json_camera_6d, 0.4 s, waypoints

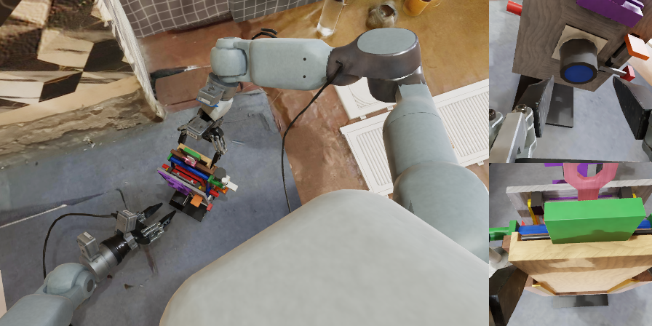R -133 -8 1013, -35 78 52, -87 -47 12, 95. L -214 127 1022, 60 -50 62, 80 32 -51, 53. Camera 1202, 0 -29 -96
{"right": {"position": [-0.133, -0.008, 1.013], "rotation": [-0.345, 0.414, -0.842, -0.872, -0.474, 0.125], "gripper": 0.095}, "left": {"position": [-0.214, 0.127, 1.022], "rotation": [-0.055, -0.804, -0.592, 0.795, 0.323, -0.513], "gripper": 0.053}}

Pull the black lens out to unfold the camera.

{"right": {"position": [-0.133, -0.008, 1.013], "rotation": [-0.347, 0.414, -0.841, -0.870, -0.476, 0.125], "gripper": 0.083}, "left": {"position": [-0.186, 0.102, 1.055], "rotation": [-0.070, -0.802, -0.594, 0.801, 0.310, -0.513], "gripper": 0.053}}
